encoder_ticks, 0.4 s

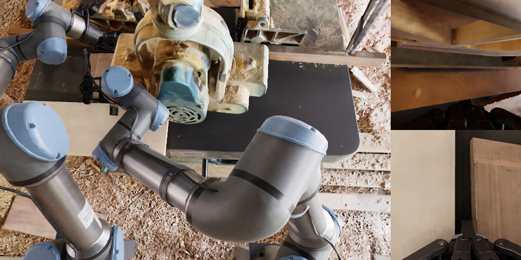R joints -32 -120 -90 -34 88 -37, 524 236 19, 27 35 -90, 96 0 29, 0. L joints -74 -122 -83 -64 56 12, 735 245 20, 17 -54 -83, 0 -84 55, 0. Camera 103 -94 878, 35 4 -94, 5 -100 -3
1684,683,1025,1660,3045,1631,0,1205,660,1105,1322,2682,2182,0

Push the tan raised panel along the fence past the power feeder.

1684,679,1031,1657,3046,1631,0,1205,659,1103,1323,2682,2183,0
